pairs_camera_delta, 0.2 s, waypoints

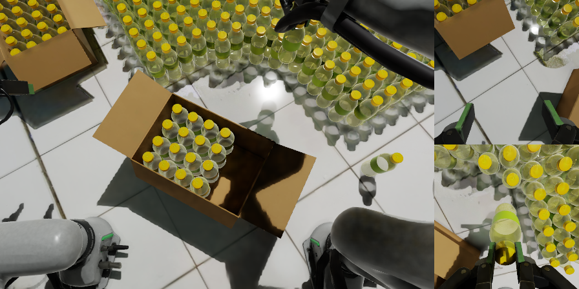R 213 -317 707, 2 28 96, 96 -26 6, 30. L -470 -125 630, 6 -17 98, 100 -3 -6, 90. Camera 925, -3 -28 -96

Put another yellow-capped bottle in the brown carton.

R: position x=-28 y=+65 z=-75 rotation rx=-0.5 ry=+0.1 rz=-1.6 grip=-30
